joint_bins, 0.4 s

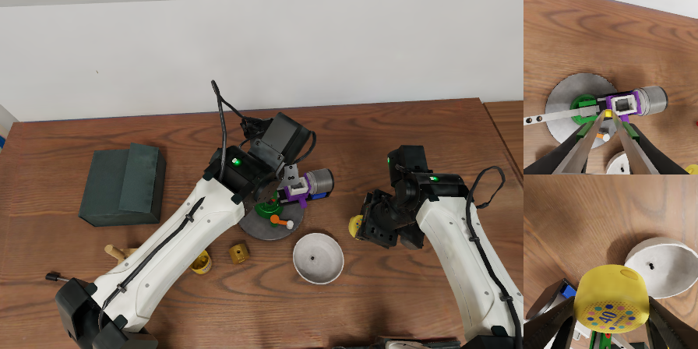R joints -5 83 66 -66 -12 109, 271 -241 160, 13 19 -97, -91 41 -4, 53. L joints -43 108 108 -56 -14 -43, 379 -47 261, 57 -19 -80, 0 -97 23, 31. Camera 55 -3 819, 48 -3 -88, -6 -100 -1

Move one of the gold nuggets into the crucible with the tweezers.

128 128 128 128 128 128 121 117 157 161 120 120 109 66
